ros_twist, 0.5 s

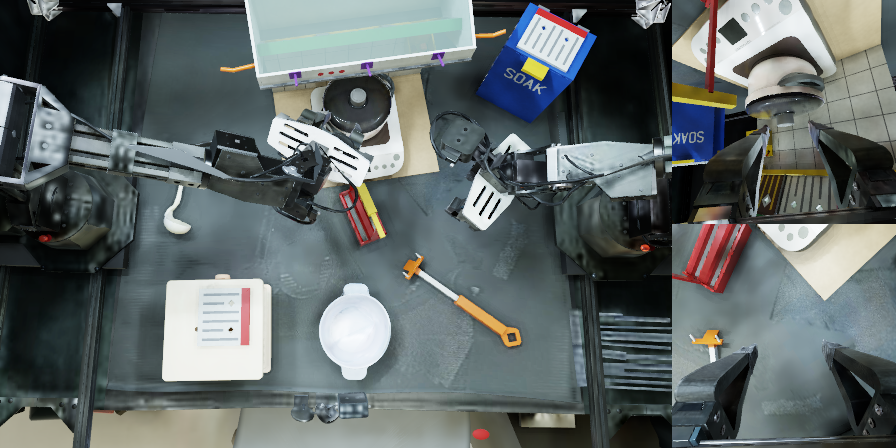R 30 -191 92, 11 33 -94, 83 -55 -10, 63. L 129 9 144, 64 -29 -71, 42 91 2, 39. Camera -177 14 870, 20 0 -98, 2 -100 0

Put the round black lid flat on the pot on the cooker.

right_twist: {linear: {x: 0.000, y: 0.000, z: 0.000}, angular: {x: 0.00, y: 0.00, z: 0.00}}
right_gripper: {position: 0.063}
left_twist: {linear: {x: -0.022, y: 0.015, z: -0.001}, angular: {x: 0.02, y: 0.01, z: -0.02}}
left_gripper: {position: 0.038}
